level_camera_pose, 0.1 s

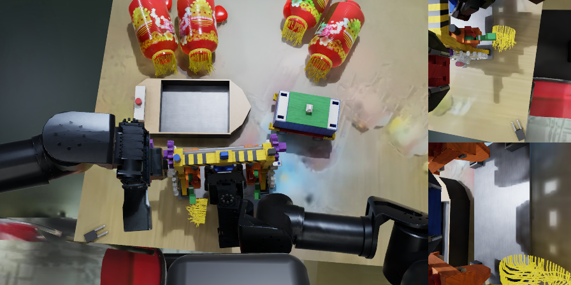R 22 1048 198, -5 74 67, -100 0 -6, 50. L -135 897 153, 1 100 0, -100 1 -4, 34. Camera 1162, 0 97 24, 100 0 0
R506762299495574567400500494050 L466724288501600500400501496034

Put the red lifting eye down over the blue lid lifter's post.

R506762299495574567400500494007 L472721290501600501400501496000
